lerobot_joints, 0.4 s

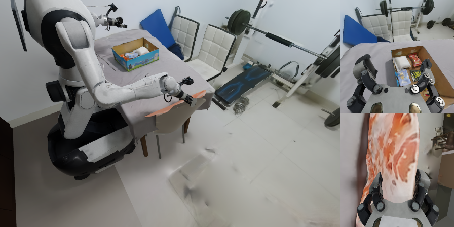R joints -86 -36 91 -89 -63 -5 46, 465 -555 78, 63 -25 -73, 12 -90 41, 86. L joints 105 -74 -108 -133 62 -8 -37, 435 316 277, 96 -13 -26, -13 -99 1, 120. Camera -52 -1027 782, 39 51 -77, 82 -57 4
{"right_j1.pos": -86.3, "right_j2.pos": -36.2, "right_j3.pos": 91.3, "right_j4.pos": -88.9, "right_j5.pos": -62.7, "right_j6.pos": -5.3, "right_j7.pos": 46.3, "right_grip.pos": 72, "left_j1.pos": 105.2, "left_j2.pos": -73.9, "left_j3.pos": -107.7, "left_j4.pos": -132.9, "left_j5.pos": 61.5, "left_j6.pos": -7.7, "left_j7.pos": -37.3, "left_grip.pos": 100}

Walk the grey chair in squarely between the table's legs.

{"right_j1.pos": -94.2, "right_j2.pos": -32.3, "right_j3.pos": 101.0, "right_j4.pos": -97.3, "right_j5.pos": -57.3, "right_j6.pos": -6.3, "right_j7.pos": 52.2, "right_grip.pos": 97, "left_j1.pos": 105.2, "left_j2.pos": -73.9, "left_j3.pos": -107.7, "left_j4.pos": -132.9, "left_j5.pos": 61.5, "left_j6.pos": -7.7, "left_j7.pos": -37.3, "left_grip.pos": 100}
